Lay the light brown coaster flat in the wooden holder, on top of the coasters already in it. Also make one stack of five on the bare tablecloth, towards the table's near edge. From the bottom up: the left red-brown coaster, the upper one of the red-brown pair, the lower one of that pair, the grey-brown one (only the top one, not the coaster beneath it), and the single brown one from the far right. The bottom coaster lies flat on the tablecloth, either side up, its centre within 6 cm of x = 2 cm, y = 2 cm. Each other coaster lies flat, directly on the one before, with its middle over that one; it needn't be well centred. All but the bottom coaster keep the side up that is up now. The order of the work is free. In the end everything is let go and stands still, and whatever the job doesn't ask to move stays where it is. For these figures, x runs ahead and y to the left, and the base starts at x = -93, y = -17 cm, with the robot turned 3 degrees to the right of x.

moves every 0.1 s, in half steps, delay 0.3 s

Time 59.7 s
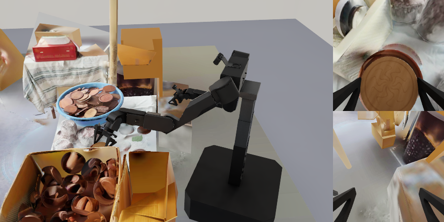C534 R508833789427555542541485590099e618807748 L406788593453571447426502567087e500759607

L494488502
L498494501
hold
hold
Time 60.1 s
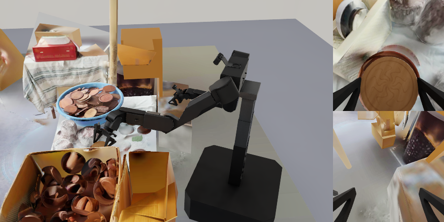C534 R508833789427555542541485590099e618807748 L406786593453571448426500567087e499758608

L496500495
L494504491
L498512490
L501520493
L503520497
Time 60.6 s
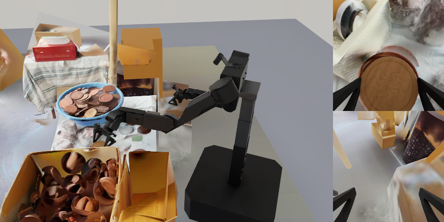C534 R508833789427555542541485590099e618807748 L405786593452571448426499567087e499758608

L504520499
L504516499
L506512498
L506510498
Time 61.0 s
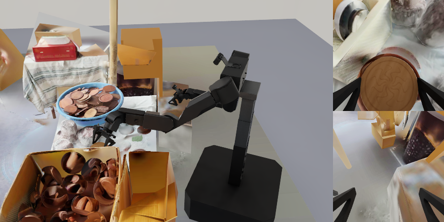C534 R508833789427555542541485590099e618807748 L405787592452570448425498567087e499758608

L504510499
L502506499
L502506499
L502506499
L502504499
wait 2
L500502500499502498514
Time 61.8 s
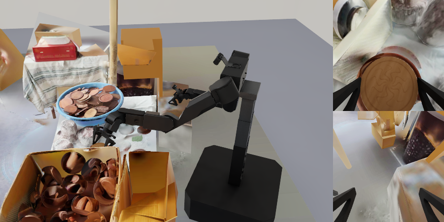C534 R508833789427555542541485590099e618807748 L405788592452571448425499566087e499758608

L500502500499502498507
hold
hold
L501492497
L501482497
